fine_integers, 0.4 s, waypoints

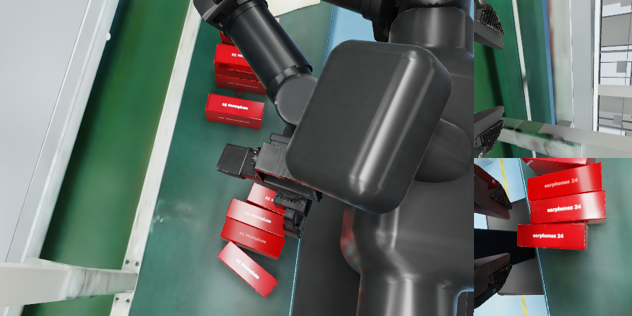R 81 6 103, -24 5 -97, -19 -98 0, 53. L 374 339 279, 93 -24 -27, -25 -97 2, 82. Camera 183 174 994, 5 -26 -96, -98 -19 0
8129,556,10268,-30791,2896,3869,5305,37355,33920,27899,23624,-2777,17879,8239

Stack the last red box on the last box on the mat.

7984,646,5166,-30771,3212,3946,5430,37356,33920,27899,23624,-2777,17879,8240
